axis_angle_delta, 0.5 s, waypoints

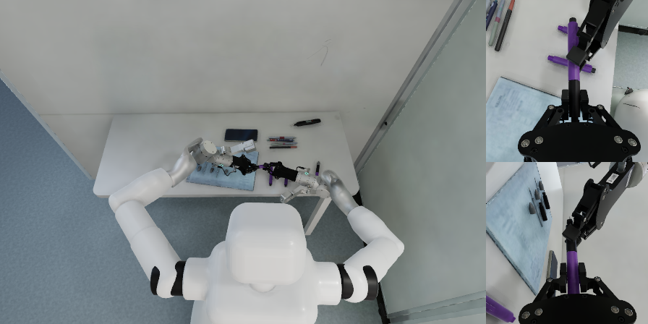R 513 -47 107, 38 92 -8, 13 3 99, 14. L 506 10 110, 17 -75 -64, -97 -23 0, 13. Camera -152 49 1179, 54 0 -84, 2 -100 1

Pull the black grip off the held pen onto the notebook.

right position: -0.1 0.1 0.0; rotation: 0.20 0.19 0.96 0.2; gripper: 0.0
left position: -0.7 2.9 0.0; rotation: 0.32 0.77 -0.55 0.1; gripper: 0.0
